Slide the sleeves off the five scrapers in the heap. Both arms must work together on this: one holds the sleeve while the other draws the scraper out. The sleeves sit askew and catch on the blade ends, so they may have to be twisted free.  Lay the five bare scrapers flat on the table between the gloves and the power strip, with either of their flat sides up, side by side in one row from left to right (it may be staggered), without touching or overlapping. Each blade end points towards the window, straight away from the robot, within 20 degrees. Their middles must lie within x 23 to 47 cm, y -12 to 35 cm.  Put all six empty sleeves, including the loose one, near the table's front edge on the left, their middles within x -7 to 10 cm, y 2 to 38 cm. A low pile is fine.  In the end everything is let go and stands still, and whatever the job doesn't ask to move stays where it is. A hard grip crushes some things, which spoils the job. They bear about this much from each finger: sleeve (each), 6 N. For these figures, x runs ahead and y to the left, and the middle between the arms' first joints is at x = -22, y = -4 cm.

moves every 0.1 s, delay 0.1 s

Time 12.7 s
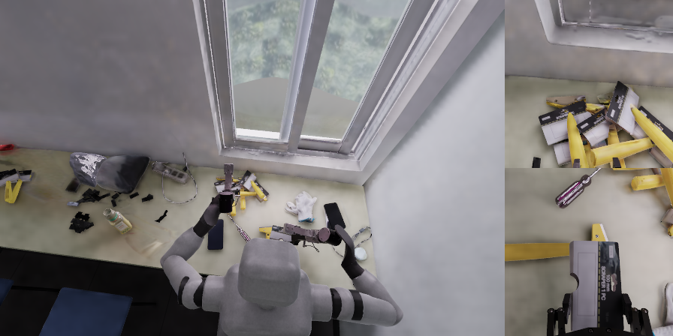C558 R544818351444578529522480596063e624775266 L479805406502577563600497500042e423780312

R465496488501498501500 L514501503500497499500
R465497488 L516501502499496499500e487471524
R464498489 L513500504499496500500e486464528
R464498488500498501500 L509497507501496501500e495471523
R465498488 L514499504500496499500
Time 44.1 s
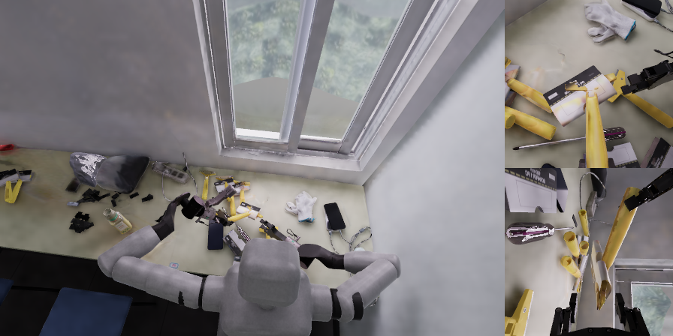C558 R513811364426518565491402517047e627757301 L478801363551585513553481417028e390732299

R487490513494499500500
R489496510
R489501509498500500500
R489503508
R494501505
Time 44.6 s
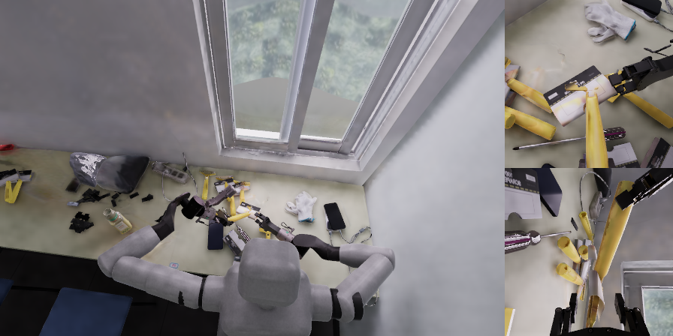C558 R507809370426524563491404526047e624757307 L478801363551585513553481417028e390732299

R496502504
R495503505
R494502505
R495502504
R495503504
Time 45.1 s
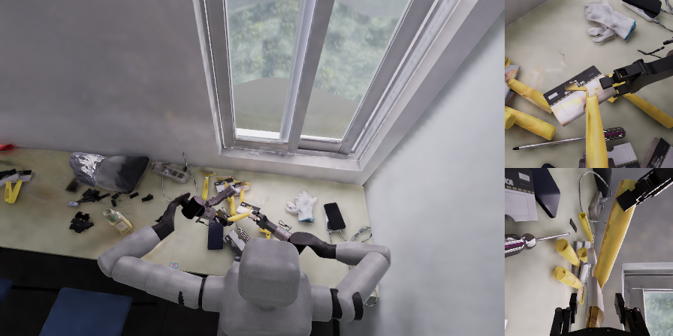C558 R504809373426524563491404526047e621758309 L478801363551585513553481417028e390732299

R495503504
R497502502500500500473
R499501501500500500473
R500501500499500500482
R500501500499500500495
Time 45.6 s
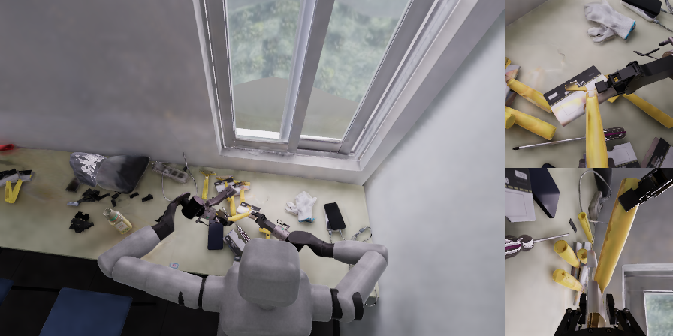C558 R503810374426524563491404526023e619759310 L478801363551585513553481417028e390732299

hold
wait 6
L503501496501493501490
L507503492501486501490
L508505489502484500490
L509506489503484500490
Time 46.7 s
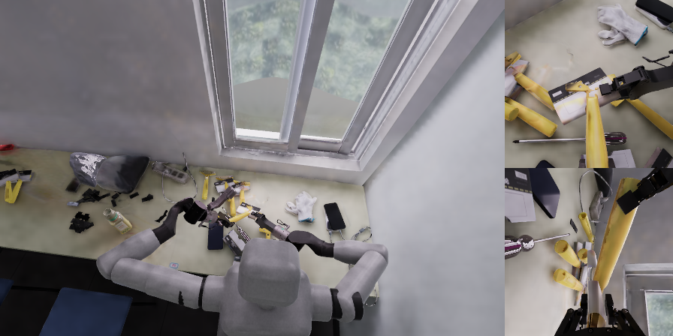C558 R503810374426524563491404526022e619759310 L480801362548585522564482425028e389732297

L511506490503485500490
L513505490502485501490
L514503494500486502490
L516502497498489503490
L515503506499495502490
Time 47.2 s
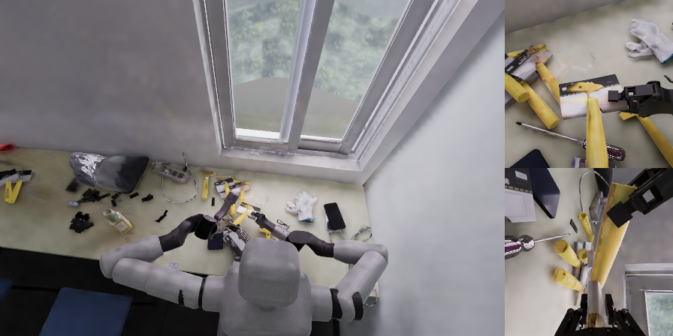C558 R503810374426524563491404527022e619759310 L485803359537585538584487447028e390734299

L515503514
L510503517
L508503514
L506503512
L503502507
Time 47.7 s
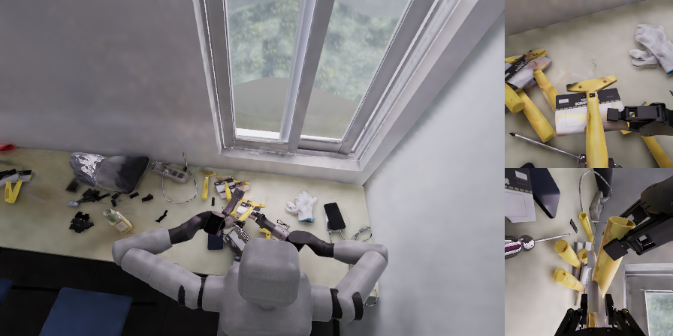C558 R503810374426524563491404526022e619759310 L491805365536585538585487449028e394738308

L503501506
L503501506
L504501507
L504502507
L504502507
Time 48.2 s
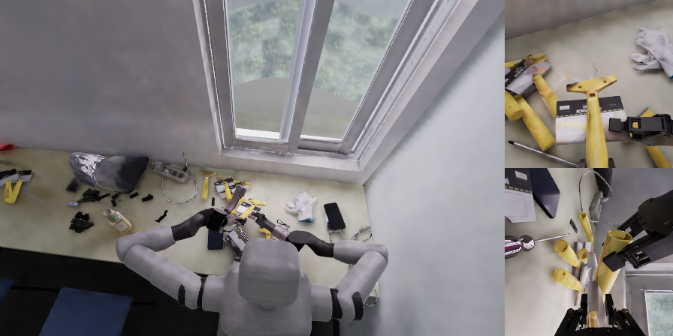C558 R503810374426524563491404526022e619759310 L492805368536585538585487449028e396739311

L503501506
L501500503
hold
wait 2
R506501507501499498500 L506505506502499500490
R511503514501497497500 L512510512505498500490
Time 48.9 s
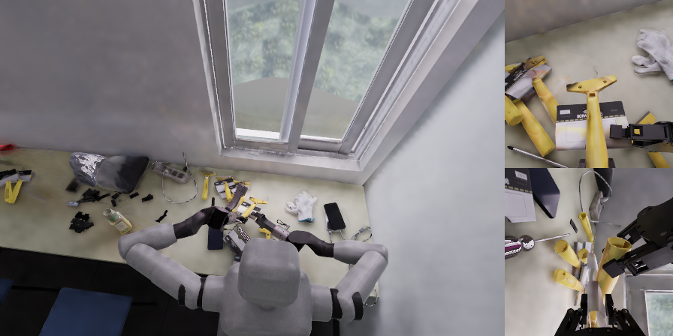C558 R503810374426524562491404526022e620758310 L494806370536585539585488449028e398740314

R517506521502497495500 L516515513506499499490
R518507523502498494500 L517518512506499499490
R517508522502498495500 L517520512505499499490
R517509521502497495500 L517521512505499500490
R516511519501497495500 L516522511505499499490
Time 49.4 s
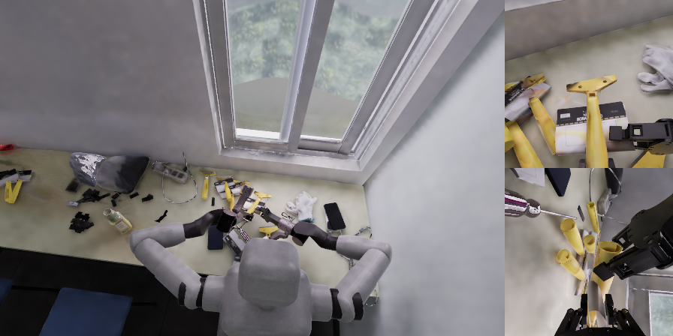C558 R510814383424529558482404524022e621755312 L501812378536579550586493450028e404746320

R515511519501498495500 L516523510505499499490
R514512517502498495500 L515524510505499500490
R513513516502498495500 L515524510505499500490
R512514515501498496500 L513524510504499500490
R511514515501498496500 L513525510504499499490
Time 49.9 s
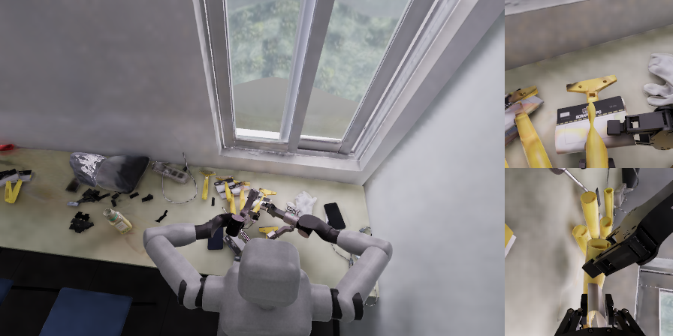C558 R517819390424534556474406521022e620753313 L508822385535573559587496452028e411754324

R511514514502498496500 L513525510504499499490e516522501
R510514513502498496500 L513526508504499500490e517522500
R506509507 L508516503502499499514
R501502503e500504498 L504506499500500500513
Re501504497 L500501500500500500510
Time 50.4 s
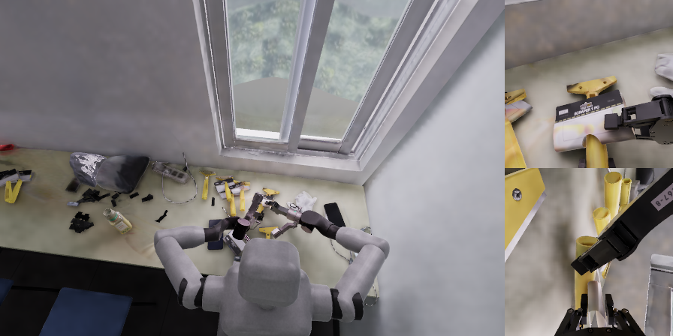C558 R522826396425537554467407519022e617754316 L514832389535568564588499453033e418762326

hold
R502501500
R502501500
hold
L497492498498500501500
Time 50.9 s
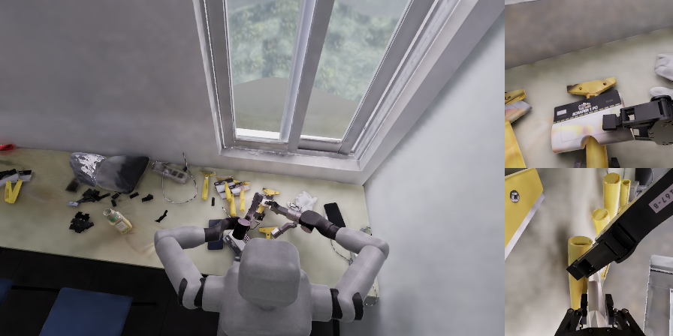C558 R522826396425537554468407519022e617755315 L514832389535568564588499453039e419762326

L495483497497500502500
L495469500496500503500
L495463500494500503500
L498471503
R497500495 L506483516497500502500
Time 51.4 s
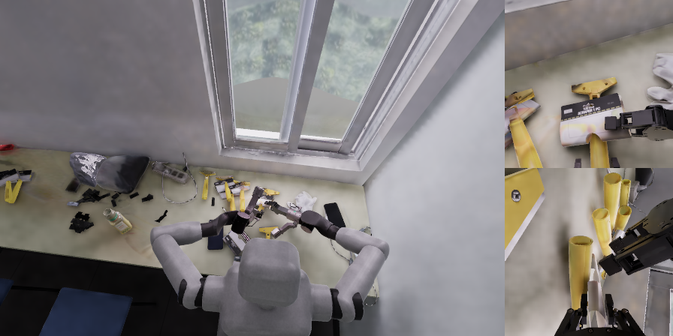C558 R522826396425537554468407518022e617755315 L512823387532575558589499453039e416757327

R495500489 L512491525493500504500
R493500487 L515486531495500504500e527499520
R493501484 L515493531496499503500e529502517
R491500481 L518502531495499502500
R493501485 L514503521497500502500
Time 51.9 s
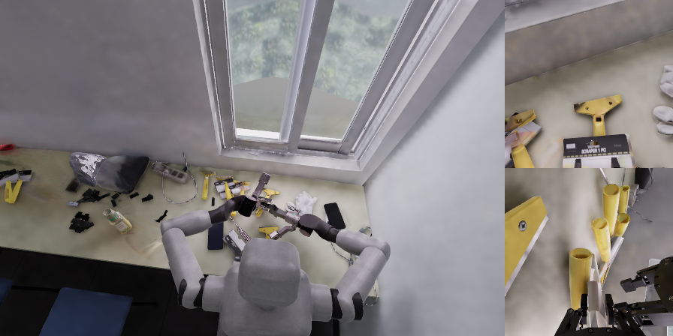C558 R519826391425537555467407518022e619755314 L517819400526582551589500454039e427756335

R493501484 L512508516
R492500481 L512517514498500501500
R493501485 L507513508
R497501494 L506513505
L506516505
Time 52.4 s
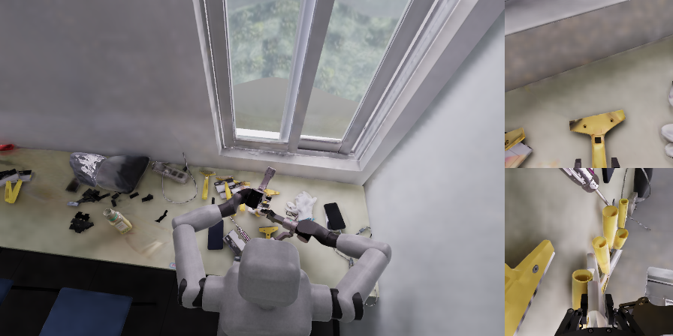C558 R516826385425537554468407518022e620755312 L522824408525584548589500455039e437757339

L506518503
L504511501
L503509501
L504509501
L504510501
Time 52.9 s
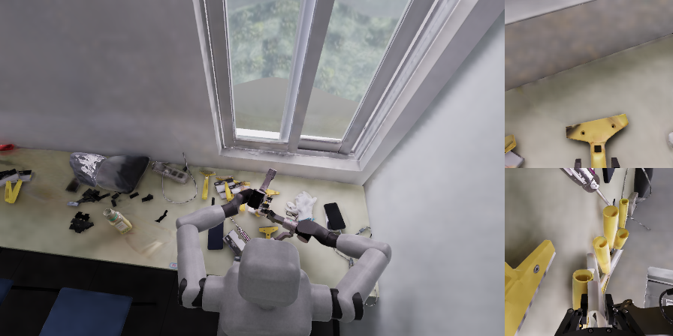C558 R516826385425537554467407519022e620755312 L524830410525584548589500454039e440758339

L504508501
L503508501
L503508500
L503508500
L503505500
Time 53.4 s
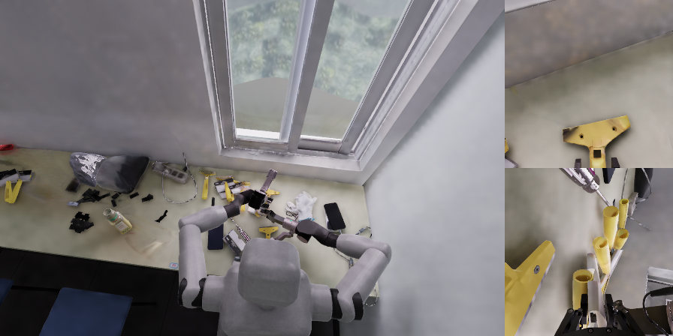C558 R516826384425537554467407519022e620755312 L525834411525584548589500454039e443759339

L502502499500501500461
L502501499500501500461e500505498
L501501499500500500474e500505498
L501501498500500499480
L501500498500500500480
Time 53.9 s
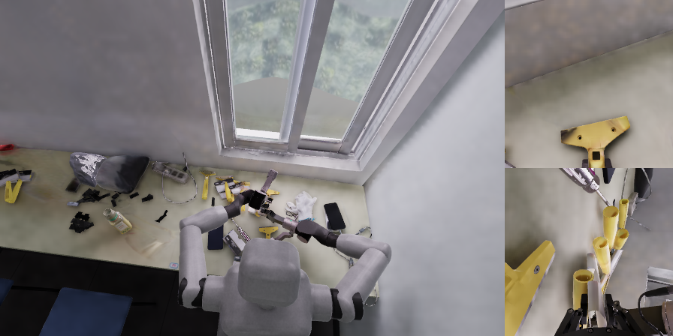C558 R516826384425537554467407519022e620755312 L526834411525584549589500454021e443761339

L500500499500500500480
hold
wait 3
R503499498 L502491503
R506499496 L504482507
R505488498 L507472515
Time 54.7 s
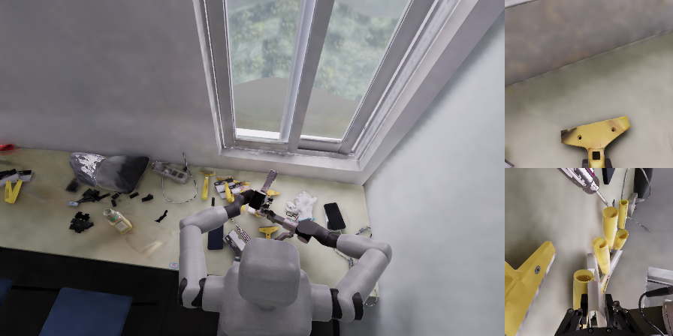C558 R517826384425537554468407518022e620755312 L526833411525584548589500454021e444760339

R502476500 L509467519
R500476503 L512474527
R501483503 L516482533
R501492502 L512490524
R501495502 L511492525
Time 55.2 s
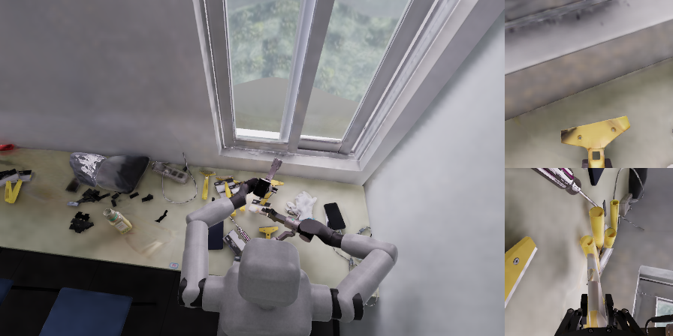C558 R517818383424537554467407518022e623751310 L532823421525584548589499454021e452754343

R501496502 L514495530
R501496502 L512494526
R494496496500499500500 L514497505500491501490
R487496490500498500500 L518501490500483501490
R478494483500496500500 L524508482500487499490
